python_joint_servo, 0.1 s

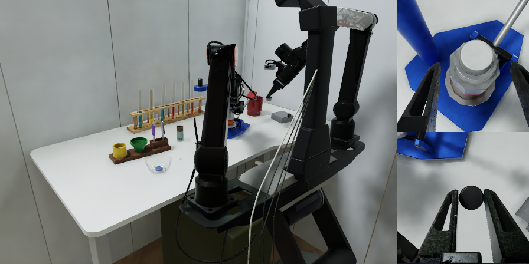R joints 12 85 -36 2 6 -12, 294 -243 155, 52 25 -82, 43 -90 0, 23. L joints -50 127 -57 -45 8 0, 351 -65 105, 63 -59 -50, -69 -73 0, 63. Camera -496 756 501, 73 -57 -39, -61 -79 0
right.servo_j([0.214, 1.487, -0.631, 0.030, 0.113, -0.207])
right.gripper.move(0.023)
left.servo_j([-0.869, 2.224, -0.995, -0.777, 0.133, -0.005])
left.gripper.move(0.063)

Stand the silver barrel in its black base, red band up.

right.gripper.move(0.016)
left.servo_j([-0.865, 2.251, -1.024, -0.767, 0.135, -0.005])
left.gripper.move(0.064)
